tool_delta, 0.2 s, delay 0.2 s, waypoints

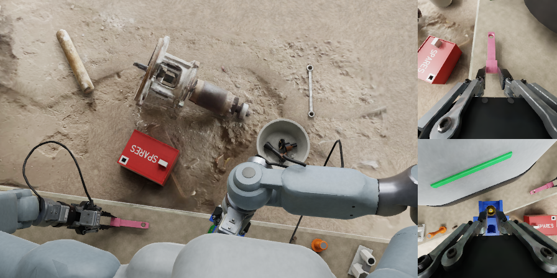R 38 1259 19, -16 94 -31, -89 0 46, 18. L -280 1421 56, 65 76 -7, -11 -1 -99, 24. Camera 1551, 0 98 21, 100 0 0

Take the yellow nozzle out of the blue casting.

R500500500500500500499 L494501506500500500476
